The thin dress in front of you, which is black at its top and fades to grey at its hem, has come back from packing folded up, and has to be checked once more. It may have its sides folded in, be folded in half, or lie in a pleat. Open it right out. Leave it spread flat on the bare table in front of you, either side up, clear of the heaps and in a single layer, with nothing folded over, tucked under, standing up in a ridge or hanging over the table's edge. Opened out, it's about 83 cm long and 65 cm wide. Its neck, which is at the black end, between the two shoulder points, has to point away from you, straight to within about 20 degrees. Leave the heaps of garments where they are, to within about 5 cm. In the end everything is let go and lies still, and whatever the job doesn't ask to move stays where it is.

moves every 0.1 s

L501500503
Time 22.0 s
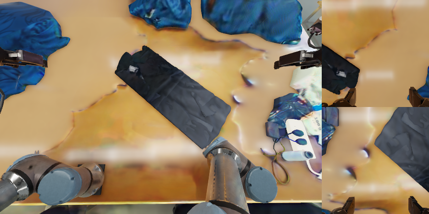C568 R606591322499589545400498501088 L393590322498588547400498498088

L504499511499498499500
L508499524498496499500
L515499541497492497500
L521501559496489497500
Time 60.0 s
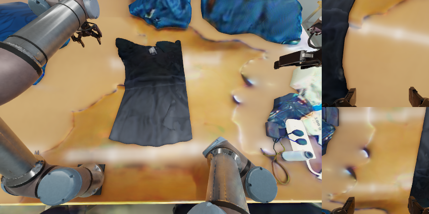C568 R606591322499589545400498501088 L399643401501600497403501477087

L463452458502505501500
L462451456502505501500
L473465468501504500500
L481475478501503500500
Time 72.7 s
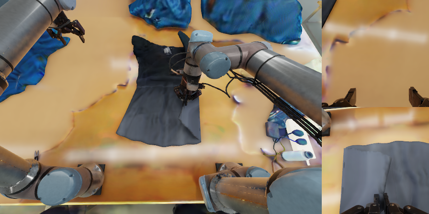C568 R530655315494592461401500514009 L388628389501600499402501482087

R511497499502501500491
R517495500
R521494500504501499491
R523494501504501499491
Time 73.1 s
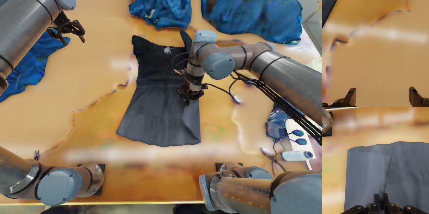C568 R533654315494593463401500515009 L388628389501600499402501482087

R524493501505501499491
R525493501505500499491
R525493501505500499491
R525494500505500499492
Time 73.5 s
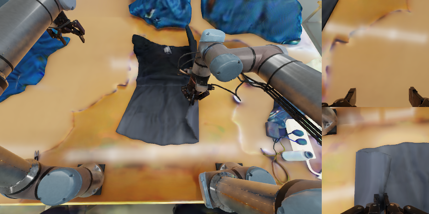C568 R539652315495594466401500515009 L388628389501600499402501482087

R525495500504500499492
R525496500504500499492
R526497501504500499492
R526497501504500499492
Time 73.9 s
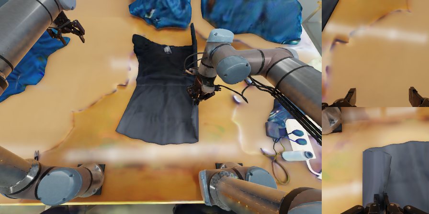C568 R545651315495595469401500515009 L388628389501600499402501482087

R526497501505500499492
R526497501505499499492
R526497500505499499491
R520498500504499499491
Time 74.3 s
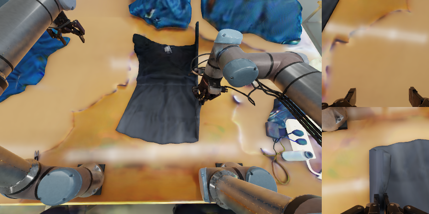C568 R551651315496596473401500515009 L388628389501600499402501482087

R520499500503499499491
R520500501503499500491
R522501501503499500491
R524502501503499500491
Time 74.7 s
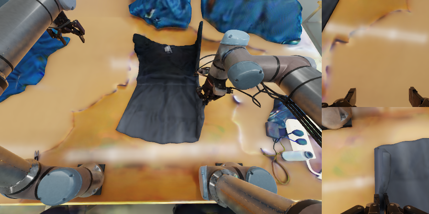C568 R555651314496597475401500514009 L388628389501600499402501482087

R525502501503499499492
R526502500503499499491
R526502500504499499492
R525502500504499499492
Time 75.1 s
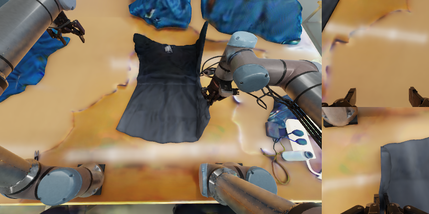C568 R561651314497597477401500513009 L388628389501600499402501482087

R520501500503499499491
R519502501
R517503501502498500491
R517504501
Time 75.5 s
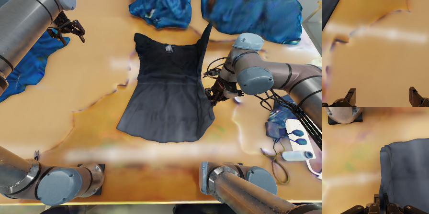C568 R566652314498598479401500512009 L388628389501600499402501482087

R516505501
R515505501502498500491
R514505501
R513505501
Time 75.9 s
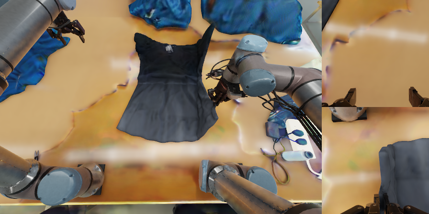C568 R569653314498598480401500510009 L388628389501600499402501482087

R512504500502498499492
R511504500
R510503500
R509503501
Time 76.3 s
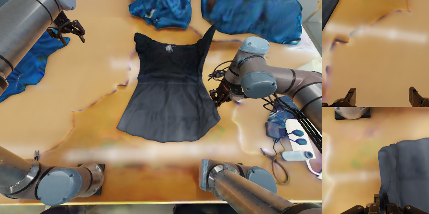C568 R572654314498598481400500509009 L388628389501600499402501482087

R508502501
R507502501
R507502501
R506502501501499500491
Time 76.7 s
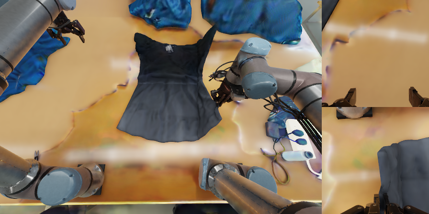C568 R573655314498598481400500509009 L388628389501600499402501482087

R506501501
R506501501
R505501500
R505501500
